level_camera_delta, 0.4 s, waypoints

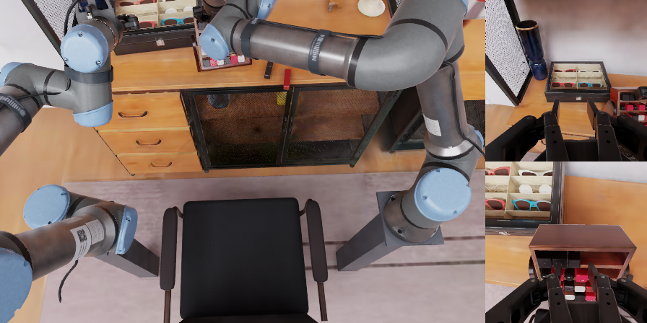R -97 884 859, -8 93 35, 99 2 17, 40. L -328 704 695, -12 58 81, 99 0 15, 40. Camera 1078, -2 91 40, 100 2 0

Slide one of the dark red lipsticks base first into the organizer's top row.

R577432440532499504501 L500500500500500500499
